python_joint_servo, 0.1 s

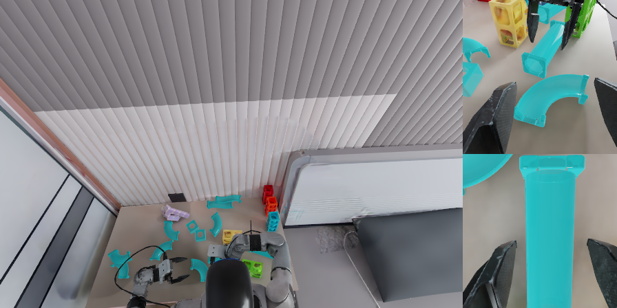R joints -70 -25 70 -10 83 67 -18, 207 38 35, 8 36 -93, 97 -22 0, 56. L joints 11 72 -13 14 -55 -34 -79, 176 193 95, 19 -93 -31, -98 -20 0, 59. Camera -47 -11 1051, 66 -4 -75, -10 -99 -3
right.servo_j([-1.226, -0.434, 1.215, -0.175, 1.441, 1.173, -0.310])
right.gripper.move(0.056)
left.servo_j([0.192, 1.252, -0.224, 0.242, -0.957, -0.590, -1.377])
left.gripper.move(0.059)

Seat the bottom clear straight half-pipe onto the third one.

right.servo_j([-1.231, -0.442, 1.203, -0.187, 1.461, 1.179, -0.319])
right.gripper.move(0.057)
left.gripper.move(0.060)
